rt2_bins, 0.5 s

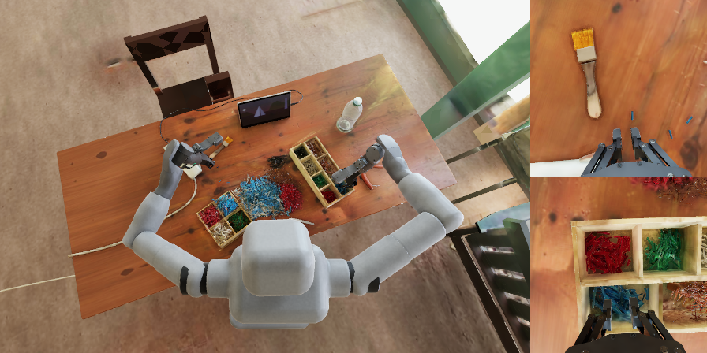R 378 -307 72, -19 32 -93, 86 51 -1, 22. L 490 265 71, 26 -28 -92, -74 -68 -1, 13. Camera 17 36 1271, 31 -1 -95, -1 -100 0

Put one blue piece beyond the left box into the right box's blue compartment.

0 132 112 139 140 136 69 175 122 120 110 138 138 114 213
